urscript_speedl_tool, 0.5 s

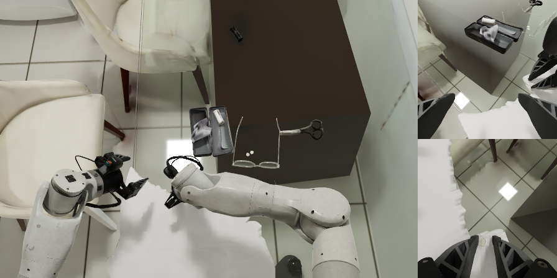R -110 1158 332, -24 94 24, 69 0 72, 20. L -239 1066 370, 53 71 47, 66 0 -75, 82. Camera 1181, -2 92 40, 100 2 0

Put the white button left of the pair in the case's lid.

speedl(in_tool([0.000, -0.001, 0.004, 0.02, 0.01, 0.01]), a=5) # right
rq_move(238) # right
speedl(in_tool([0.000, -0.001, 0.000, 0.00, 0.00, 0.00]), a=5) # left
rq_move(0) # left
